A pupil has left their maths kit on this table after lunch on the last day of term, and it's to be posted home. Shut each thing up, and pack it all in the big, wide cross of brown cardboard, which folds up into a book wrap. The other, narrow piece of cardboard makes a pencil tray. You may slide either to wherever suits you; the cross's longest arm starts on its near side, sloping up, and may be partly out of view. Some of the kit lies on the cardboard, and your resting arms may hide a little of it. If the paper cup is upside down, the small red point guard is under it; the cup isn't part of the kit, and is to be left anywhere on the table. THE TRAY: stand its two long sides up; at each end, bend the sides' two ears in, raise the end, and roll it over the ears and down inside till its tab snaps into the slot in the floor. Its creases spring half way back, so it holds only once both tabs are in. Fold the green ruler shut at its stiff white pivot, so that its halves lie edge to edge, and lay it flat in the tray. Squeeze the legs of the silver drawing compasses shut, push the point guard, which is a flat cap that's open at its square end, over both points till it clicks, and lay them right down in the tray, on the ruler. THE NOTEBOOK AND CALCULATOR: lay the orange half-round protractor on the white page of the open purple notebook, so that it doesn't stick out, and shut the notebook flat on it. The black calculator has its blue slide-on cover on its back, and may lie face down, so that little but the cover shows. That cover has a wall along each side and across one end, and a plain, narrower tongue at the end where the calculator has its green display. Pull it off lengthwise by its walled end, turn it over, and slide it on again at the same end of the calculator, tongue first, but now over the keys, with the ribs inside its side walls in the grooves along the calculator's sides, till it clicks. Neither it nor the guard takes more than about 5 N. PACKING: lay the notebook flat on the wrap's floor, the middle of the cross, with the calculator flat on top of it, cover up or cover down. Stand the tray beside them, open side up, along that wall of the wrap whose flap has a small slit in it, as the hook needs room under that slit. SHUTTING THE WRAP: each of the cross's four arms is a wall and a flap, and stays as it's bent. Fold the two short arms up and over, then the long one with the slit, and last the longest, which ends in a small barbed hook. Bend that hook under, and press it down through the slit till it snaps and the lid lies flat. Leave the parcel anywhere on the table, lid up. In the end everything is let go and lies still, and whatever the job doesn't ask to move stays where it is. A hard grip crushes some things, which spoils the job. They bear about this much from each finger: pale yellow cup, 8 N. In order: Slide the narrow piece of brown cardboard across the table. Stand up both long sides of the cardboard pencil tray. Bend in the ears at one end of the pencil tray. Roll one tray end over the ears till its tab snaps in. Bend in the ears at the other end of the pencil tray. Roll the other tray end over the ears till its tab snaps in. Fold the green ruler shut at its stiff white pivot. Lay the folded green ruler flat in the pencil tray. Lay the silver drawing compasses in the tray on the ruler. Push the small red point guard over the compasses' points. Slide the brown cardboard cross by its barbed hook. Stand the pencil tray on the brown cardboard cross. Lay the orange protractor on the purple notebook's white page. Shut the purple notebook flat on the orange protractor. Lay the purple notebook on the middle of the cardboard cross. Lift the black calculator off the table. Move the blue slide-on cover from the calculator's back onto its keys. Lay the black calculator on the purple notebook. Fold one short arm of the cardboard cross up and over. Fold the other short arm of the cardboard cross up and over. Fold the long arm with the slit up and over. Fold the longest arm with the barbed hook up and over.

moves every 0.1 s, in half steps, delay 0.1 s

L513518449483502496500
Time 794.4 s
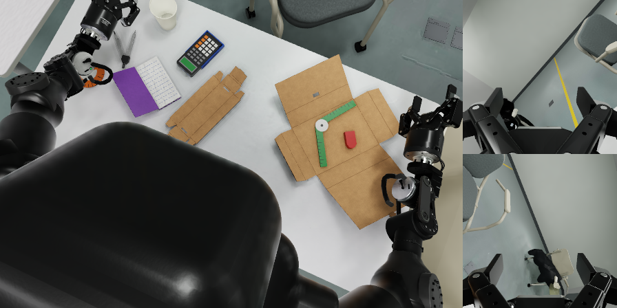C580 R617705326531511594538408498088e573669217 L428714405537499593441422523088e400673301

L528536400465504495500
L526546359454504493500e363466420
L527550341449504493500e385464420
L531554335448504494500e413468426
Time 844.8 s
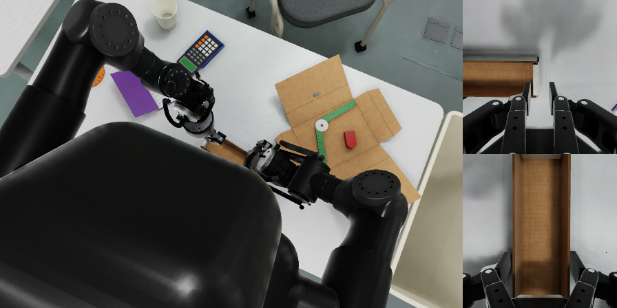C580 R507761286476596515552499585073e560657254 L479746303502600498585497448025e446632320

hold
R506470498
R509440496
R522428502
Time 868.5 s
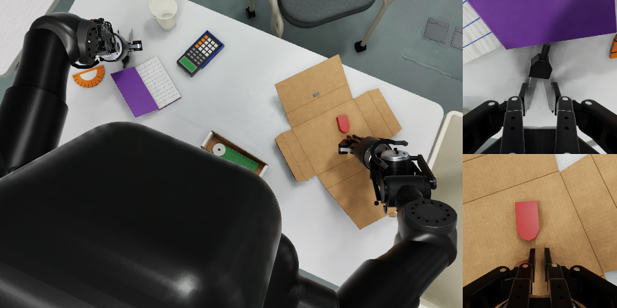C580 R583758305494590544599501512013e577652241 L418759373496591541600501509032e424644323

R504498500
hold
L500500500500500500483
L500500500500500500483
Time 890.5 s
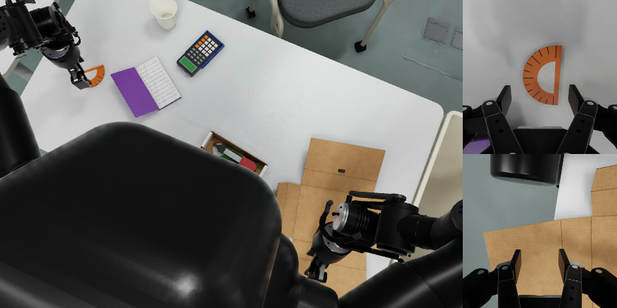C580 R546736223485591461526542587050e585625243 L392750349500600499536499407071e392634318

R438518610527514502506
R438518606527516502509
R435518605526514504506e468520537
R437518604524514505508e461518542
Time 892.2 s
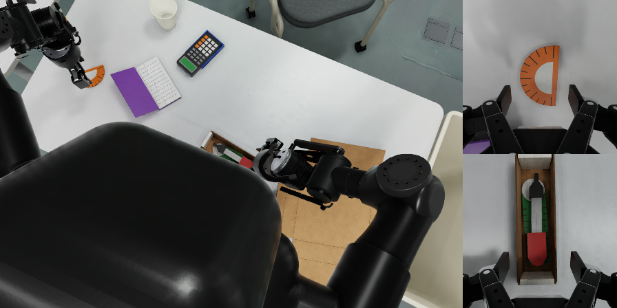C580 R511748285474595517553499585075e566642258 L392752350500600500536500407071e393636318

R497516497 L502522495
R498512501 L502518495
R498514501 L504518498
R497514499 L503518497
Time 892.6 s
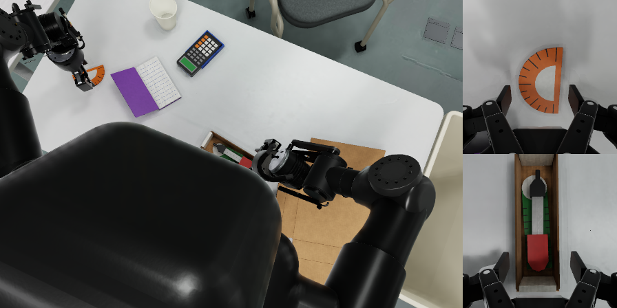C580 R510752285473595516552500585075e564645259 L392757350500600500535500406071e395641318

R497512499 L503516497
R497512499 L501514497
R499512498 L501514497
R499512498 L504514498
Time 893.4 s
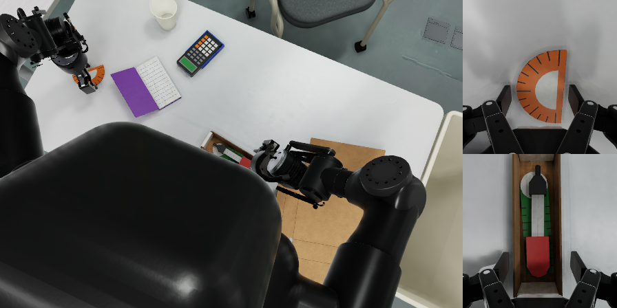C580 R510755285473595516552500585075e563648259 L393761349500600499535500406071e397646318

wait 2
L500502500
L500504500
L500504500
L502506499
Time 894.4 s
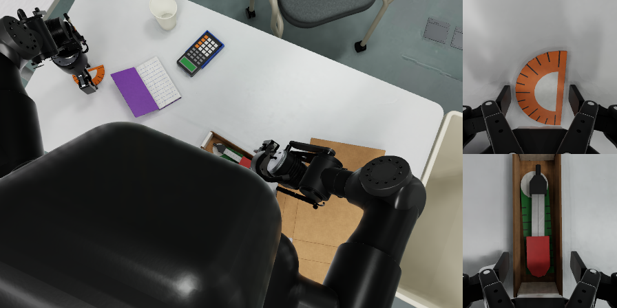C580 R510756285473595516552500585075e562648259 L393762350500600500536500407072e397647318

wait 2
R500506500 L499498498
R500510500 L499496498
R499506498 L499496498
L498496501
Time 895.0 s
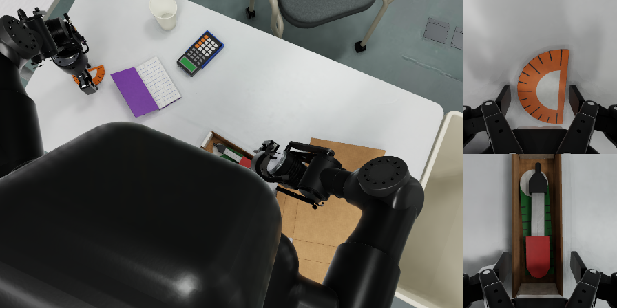C580 R510757285473595516552500585075e562648258 L393762349500600499535499407072e397647318

R500500500500498500482 L496498502501500502483
R500500500500498500482 L496498502501500502483
R501500502502500499488 L497500499500500500489
L497502497
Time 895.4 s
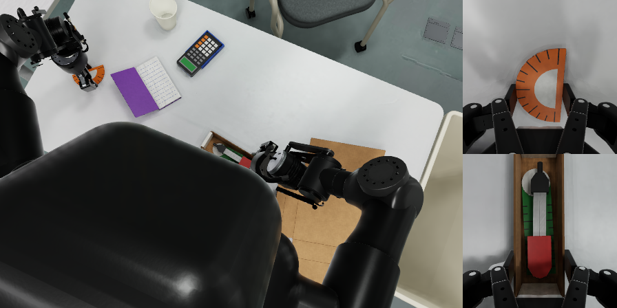C580 R510757285473595516552500586059e562649258 L393761350500600500536500407057e397646318

L497502497
L498502496
L498502494
R500500500500500500480 L498502496498500501483
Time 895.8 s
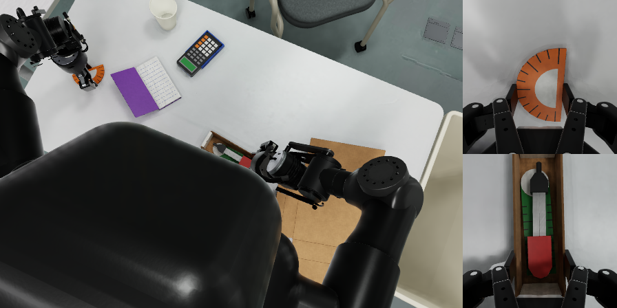C580 R510757285473595517552500586058e562649258 L393761350500600500536500407056e397646318

R500500500500500500480 L498502496498500501483
R500500500500500500485 L498502494500500500485
R500500500500500500485 L498502494500500500485
R500500500500500500485 L498502494498500501485
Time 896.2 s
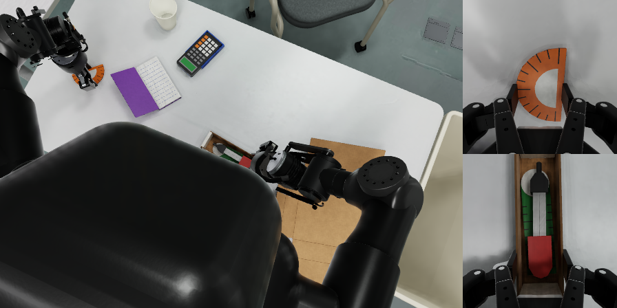C580 R510757285473595516552500586053e562648258 L393761350501600500536500407055e397646318

L498502494
L498502496
L498502496
L498502496
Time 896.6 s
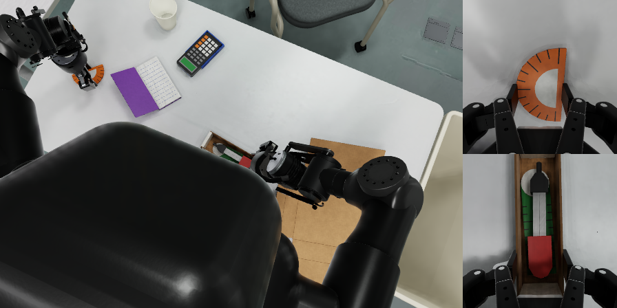C580 R510757285473595516552500586053e562648258 L393761350500600500536500407055e397645318

L498502496
L498502496
L498502496
L498502496
R500472500 L498468496
R500444500 L498432496
R507432506 L504414509
R512434504 L512416512
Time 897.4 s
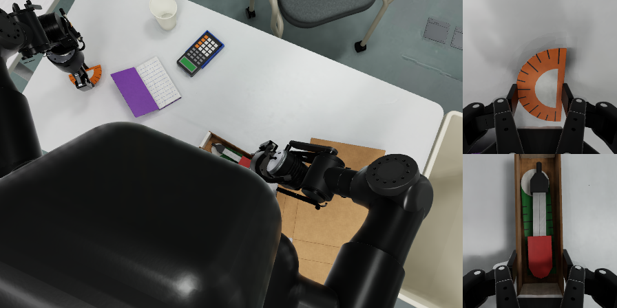C580 R510748284473595516551500586053e566643258 L393752348500600498535498406055e394637319

R554458489500494500490 L545446509504530498490
R596482475502488499490 L573472509504562498490
R626496465501488497490 L598490501501574497490
R625496461499486498490 L608496499501576497490
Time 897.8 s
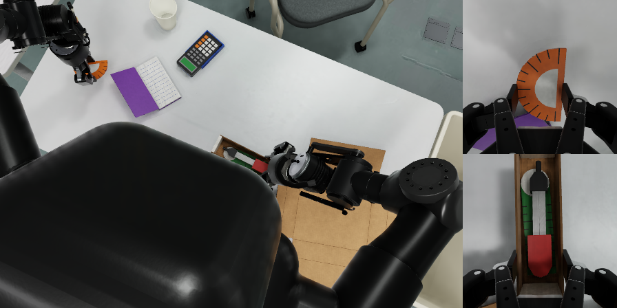C580 R524743279471595514544500590053e575634254 L404745348499600499501499400055e397628320

R627498462499488498490 L610498498501576497490
R626498465501488497490 L607500497500574500490
R630500463501488497490 L607500497500576500490e596488518
R627498462501488497490 L608500494500576500490e606488515
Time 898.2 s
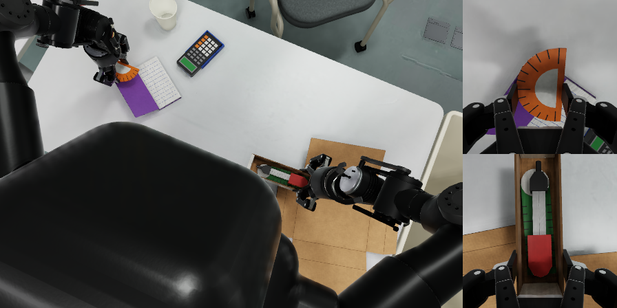C580 R546743272470595510534500594053e583627245 L422745348499600499455499411055e408627323

R629498462501488497490e533490443 L612498499502578499490
R627498460499488498490e528498447 L604504496499578498490
R624502459499490498490 L562534498500544500490
R620504461501488497490 L526564500502512499490e560554493
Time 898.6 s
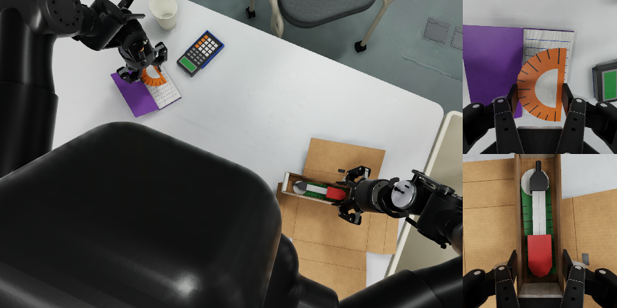C580 R570743264469595507523500597053e589625236 L442746347500600500417500444055e425627325

R576516475499494498490 L504548494e546538492
R532528489 L510516494
R502534499 L507500501
R499536503
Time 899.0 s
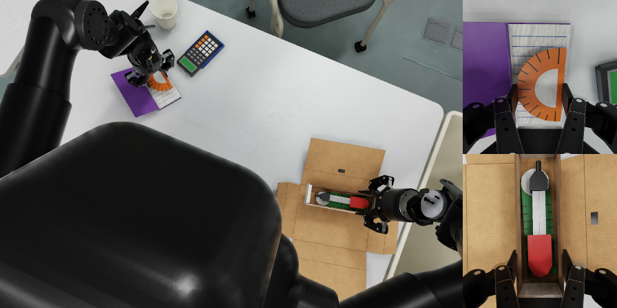C580 R583747259469595505519501598053e589631234 L443754346500600500415500447055e433633324

R497538503 Le524496494
R497538503 Le528496495
R497528503 L510498502
R497520503
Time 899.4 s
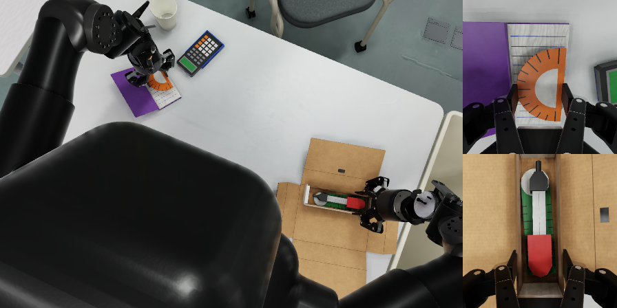C580 R583754259469595505519501598053e587636235 L444754347500600500415500447055e435633323

R498510505 L496500502
R497504503
R500500504502500499514
R500500504502500499511
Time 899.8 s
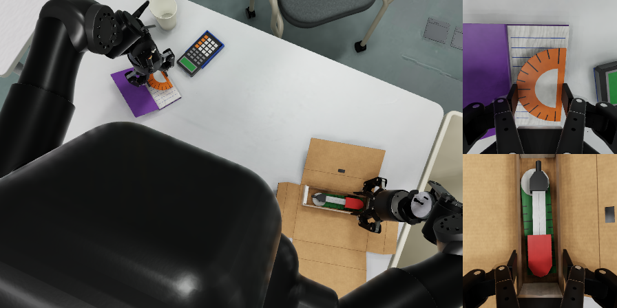C580 R583756259469595505519501598054e587639236 L443754347500600500415500447055e435633323

R499500503502500499508
hold
hold
hold
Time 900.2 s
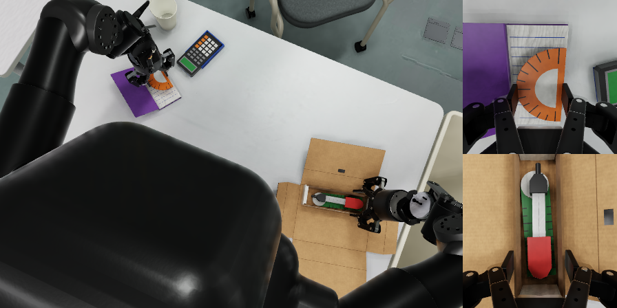C580 R583756259469595506519500598063e587638235 L443753347500600500415500447055e436633323

R503476501
R503454501
R505444502
R502446499
R502468499 Le512498497
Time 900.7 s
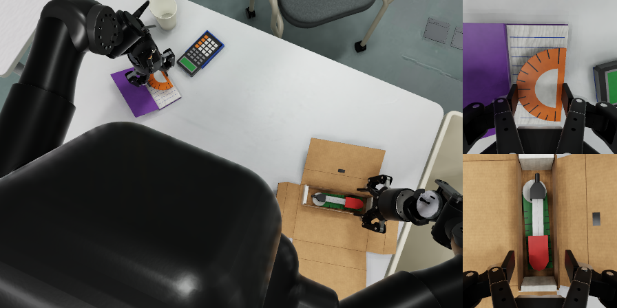C580 R583746259469595506519500598063e589630234 L443753347500600500415500447055e436633323

R502488499 Le512498497
hold
hold
L496500502
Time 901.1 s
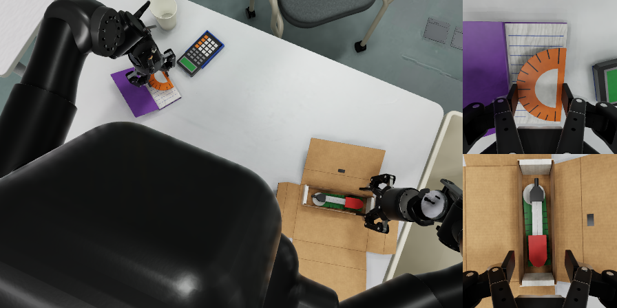C580 R583744260470595507519499598063e590627233 L444753347500600500415500447055e437633323

L496500502
hold
hold
hold
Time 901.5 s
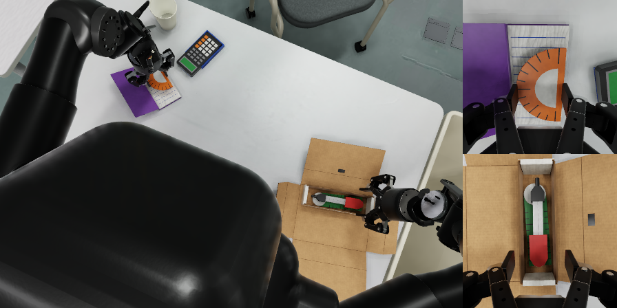C580 R583744259470595506519499598063e590627233 L443754347500600500415500447055e437633323

hold
L501514502
L502528504
L498524496
L500518494
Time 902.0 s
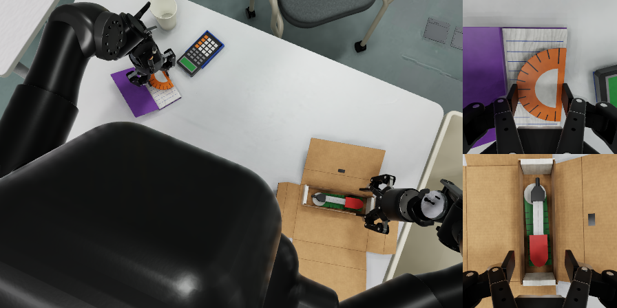C580 R583744259470595506519499598063e590627233 L443756348500600501415500447055e437636322

L501516497
L500512496
L500504496
L501500497498500501514
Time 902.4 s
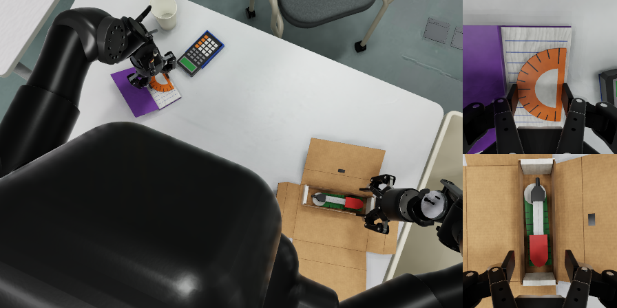C580 R583744259470595506519499598063e590627233 L443759347500600500415500447055e437638322

L499500498500500500505
hold
hold
hold
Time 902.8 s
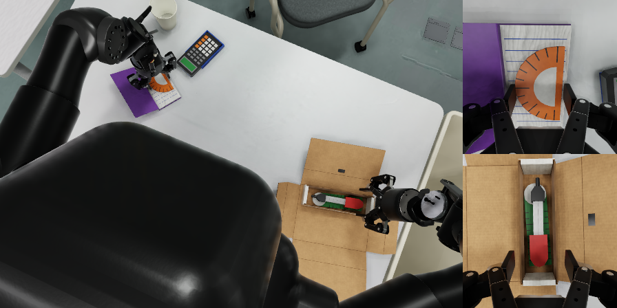C580 R583744259470595506519499598063e590627233 L444759347500600500415500447059e437637322

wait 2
L500478500
L500456500
L502466506
L501488508
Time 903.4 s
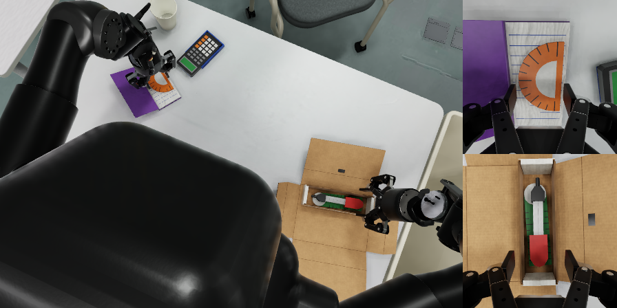C580 R583744259470595506519499598063e590627233 L444753347500600500415500447059e437634323

hold
hold
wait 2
L463476479508498488510
L428450456517498473510
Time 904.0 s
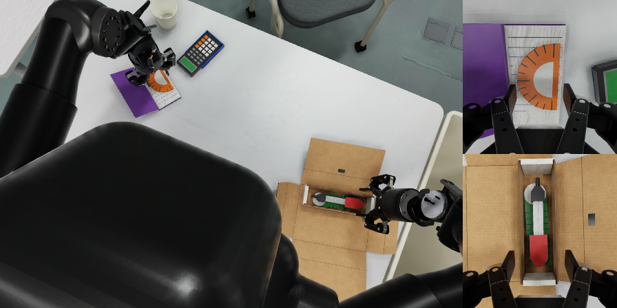C580 R583744259470595506519499598063e590627233 L442752346504600503415505448062e435630323

L420456453512496478507
L436478461507496486500e479478502
L442490464506498489500e496500500
L468496470501500493500
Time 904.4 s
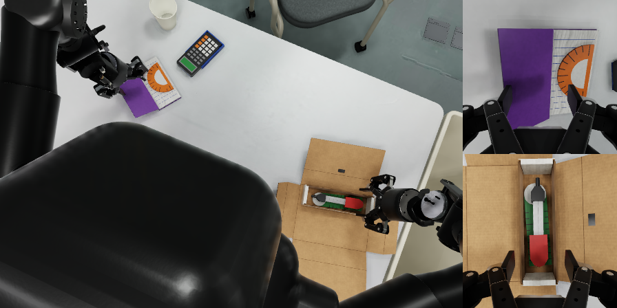C580 R583744259470595506519499598063e590627233 L427746337517598511417520448069e428624324

L487528484
L497554497e523560499
L513540505500500500507e542548496
L534518510498504501507
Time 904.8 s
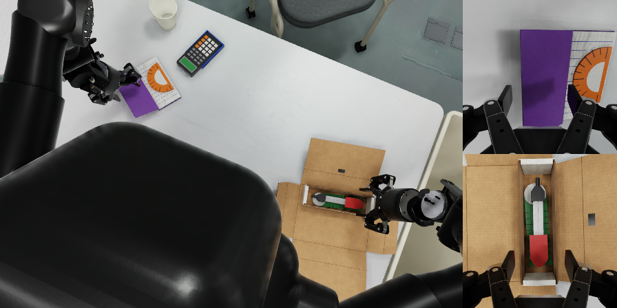C580 R583744259470595506519499598063e590627233 L425752336517598512418521446070e429628324

L544482523500502500512
L546458527500500500509
L552452532502502499509e537458489
L558460535e536466487
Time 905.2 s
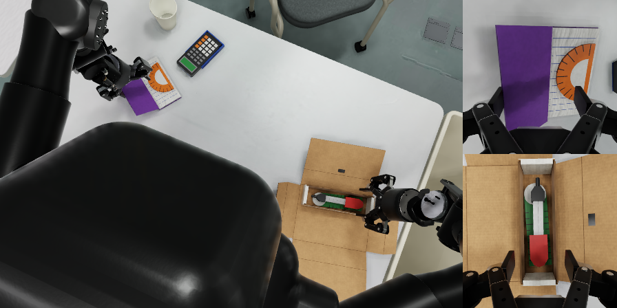C580 R583744259470595506519499598063e590627233 L432748340516598511418519447084e435626323

L563474537499502503500
L566482540497500503500
L566496540498502505500
L556508535498502505500
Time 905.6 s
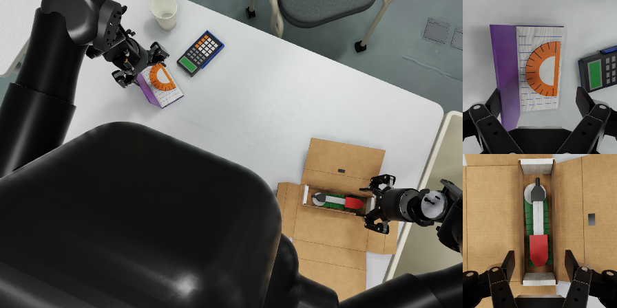C580 R583744259470595506519499598063e590627233 L443744348513599509417516446086e441622321

L547512524497502503500e497522503
L512516502494502507500e485518506
L480516493493500509500
L475516487493498509500
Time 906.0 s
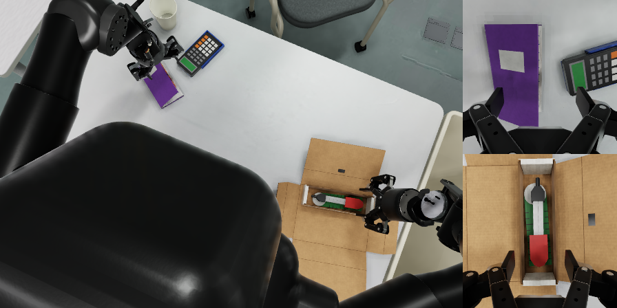C580 R583744259470595506519499598063e590627233 L448746351508600505416509447086e442626321

L492508490
L494506492497500503500
L492506492498500505500e484506504
L491508493498500505500e483506505
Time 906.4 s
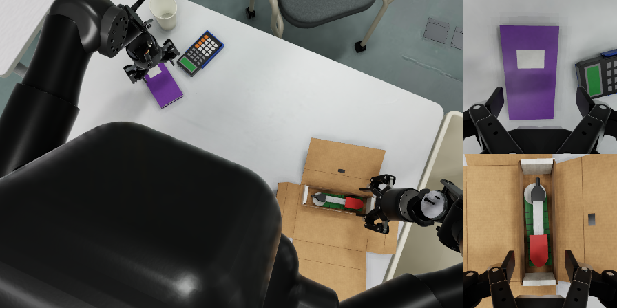C580 R583744259470595506519499598063e590627233 L446748349504600503416505446086e441627322

L488506496497498503500
L490506496497500503500
L492508492497500503500
L492506492497500503500
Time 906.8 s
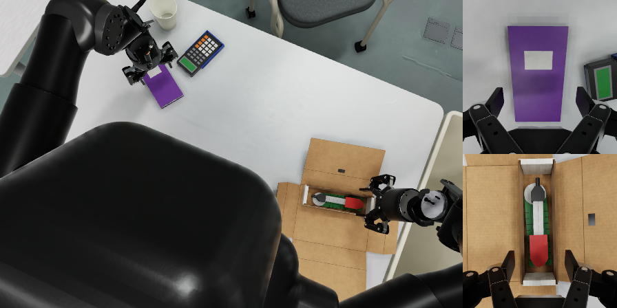C580 R583744259470595506519499598063e590627233 L444749348501600501416501446086e440629322

L498504496
hold
hold
hold
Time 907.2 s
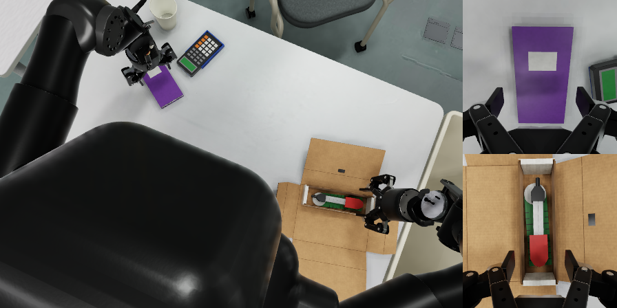C580 R583744259470595506519499598063e590627233 L443750348500600500416500446086e439630322

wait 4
L496520510
L491534519
L489532511
L492528508
L494526511
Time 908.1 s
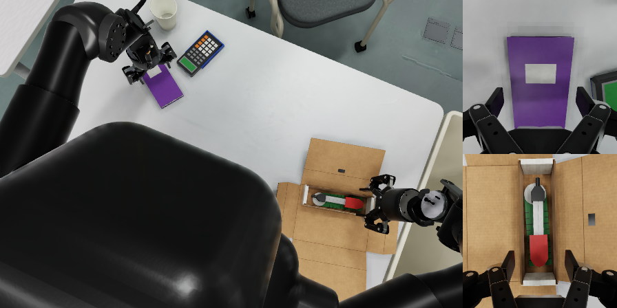C580 R583744259470595506519499598063e590627233 L442755351500600500416500446086e438636322

L495524509
L496518506
L498516505
L499510503
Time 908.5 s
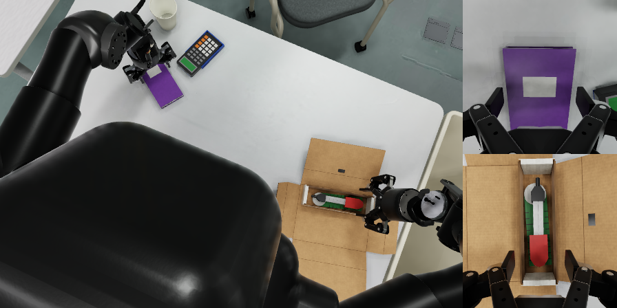C580 R583744259470595506519499598063e590627233 L441759353500600500416500446086e437642321

L500510500
L500512500
L501514497
L501514497
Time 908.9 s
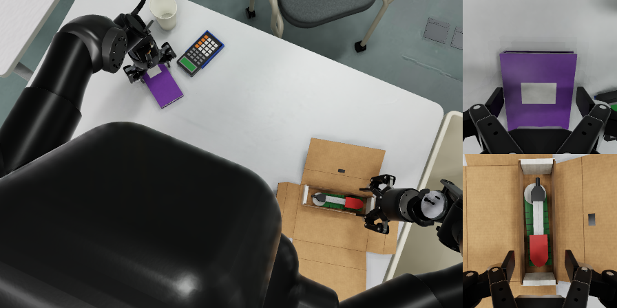C580 R583744259470595506519499598063e590627233 L441761353500600500416500446086e437644321

L502508499
hold
L502500499500502500487
L502500499500502500487
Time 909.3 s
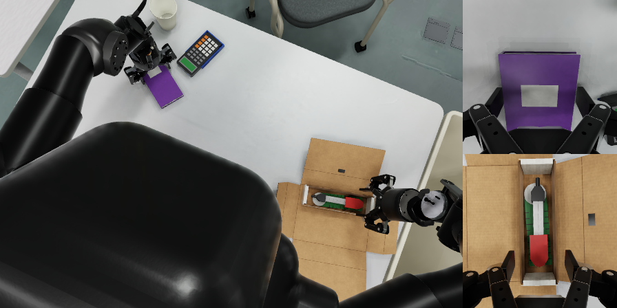C580 R583744259470595506519499598063e590627233 L441762353500600500416500446085e437646321

L500500500500500500492
hold
hold
hold
L500500500500500500484
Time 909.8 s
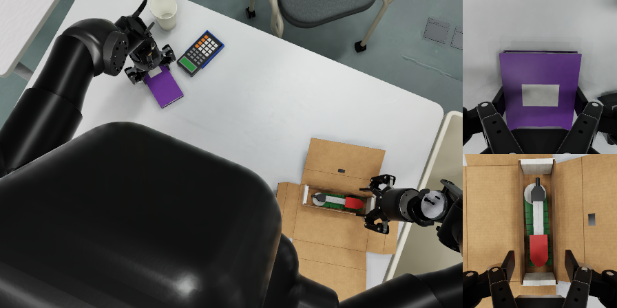C580 R583744259470595506519499598063e590627233 L441762353500600500415500447077e437646321

L500500500500500500484
L500500500500500500485
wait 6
R452492524499504503500 L500474500
R403484549500508504500 L500450500
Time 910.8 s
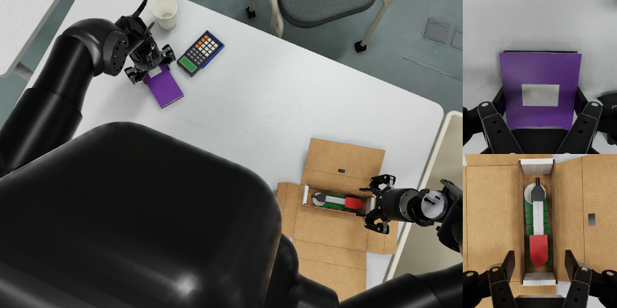C580 R582744260470595506520500598063e590627234 L441762352500600500415500447077e437644321

R373476566503506507507 L504436505
R375476563503504507507 L507438501
R376478560503504507508 L529452475503488501490
R376478560503506507505 L547462457503476501490
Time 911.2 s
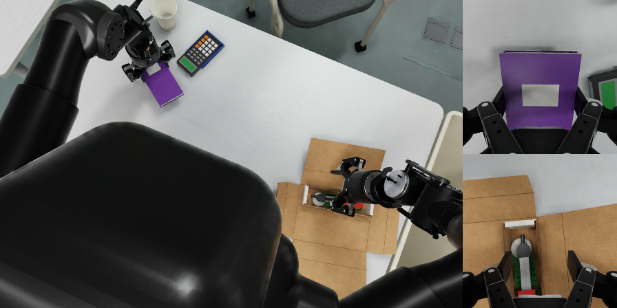C580 R559740271467594509526500597070e587625240 L442751350499600500417499445077e439633322

R375478558503506507506 L566472436499476498490e515456494
R373478559503504507500e473522539 L567474433500476500490e511464495
R373478559503504507506e467528540 L563476428498472501490
R373480555501506508505 L564476430500474500490
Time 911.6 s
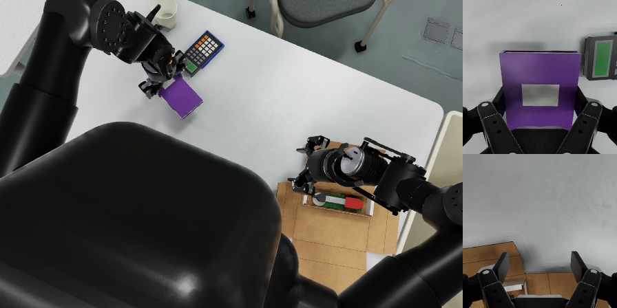C580 R532735285464592513533499595077e580627249 L457745336499600500431499427077e443624321

R373480553500506506507 L570478428500476500490
R374478557502506506505 L567478427500476500490e513494495
R373478559503504507505 L567480427500476500490e506502498
R374478557503504507500 L561482427498472501490
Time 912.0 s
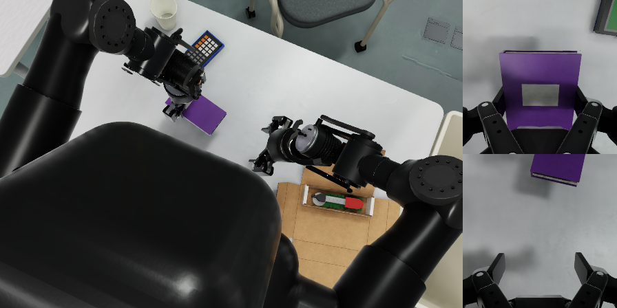C580 R508731297461591516538500592085e571632258 L472741321500600500447500415077e447622319

R421486533 L561482427498474501490
R469496509 L564482424500476500490
L536490457501486502490e506520500
L508498484e492516506
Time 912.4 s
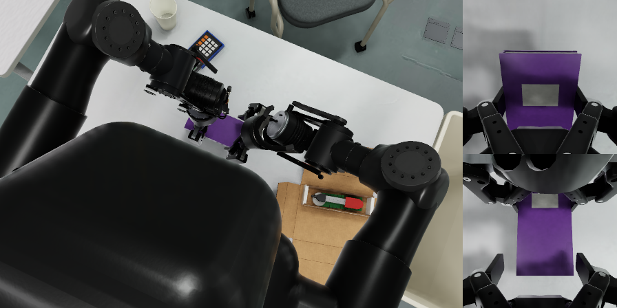C580 R498729301459590517539500592086e564634263 L483737308500600500461500408077e450623317

L494504502
hold
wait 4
R494510502
R491520504
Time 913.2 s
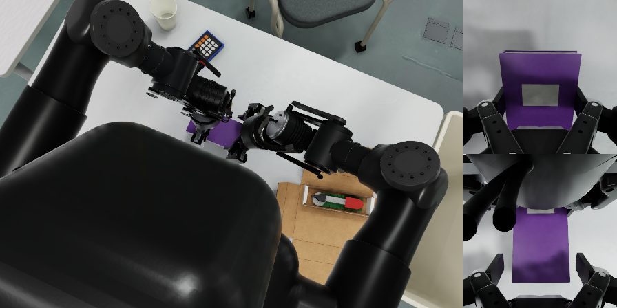C580 R498730302459590517539500592086e563635263 L483738307499600500462500408077e450625318

R489524500
R496514500
R496510500
R496512502
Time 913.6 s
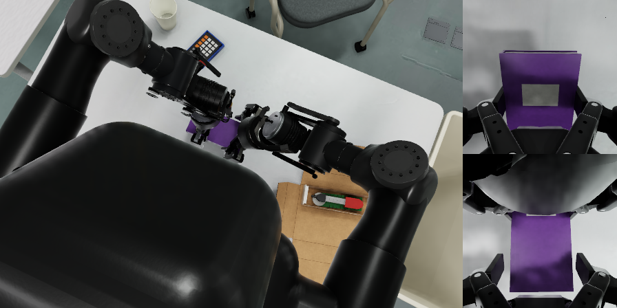C580 R496733302459590517539500592086e561637263 L483738308499600500462500408077e450625318

R496516500
R496516500
R493514499
R495510498
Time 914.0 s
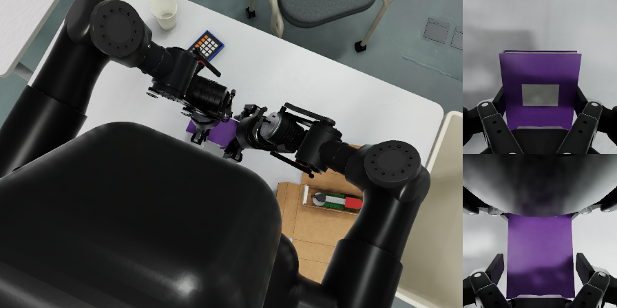C580 R495736302459590517539500592086e560639264 L483738308499600500462500408077e450625318

R499504498
hold
R502500499500500500475
R502500499500500500475
